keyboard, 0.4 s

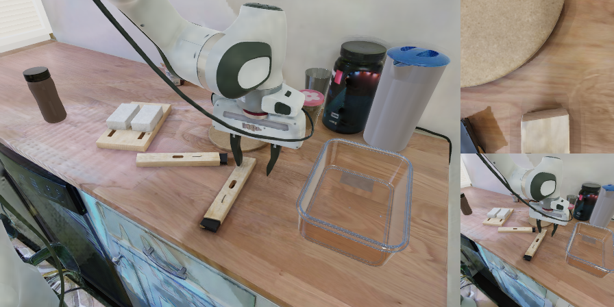R 54 437 514, 0 100 -1, 91 0 -42, 65. Camera 468, -1 62 79, 100 1 0

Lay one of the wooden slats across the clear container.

> a22 r28 s22
